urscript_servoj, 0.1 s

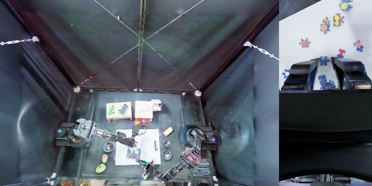R joints 47 40 16 -85 69 143, -189 -24 20, 53 78 -34, -83 56 -1, 0. L joints -10 23 11 10 53 -85, -52 41 27, 13 -8 -99, -38 -92 2, 21. Camera -205 19 1252, 44 -2 -90, 2 -100 4
servoj([0.8236, 0.6950, 0.2751, -1.4914, 1.2070, 2.4951]) # right
rq_move(255) # right
servoj([-0.1743, 0.4035, 0.1910, 0.1774, 0.9243, -1.4771]) # left
rq_move(169) # left

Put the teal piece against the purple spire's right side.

servoj([0.8239, 0.6989, 0.2779, -1.4834, 1.2014, 2.4962]) # right
servoj([-0.1768, 0.4127, 0.1969, 0.1841, 0.9265, -1.4832]) # left
rq_move(171) # left
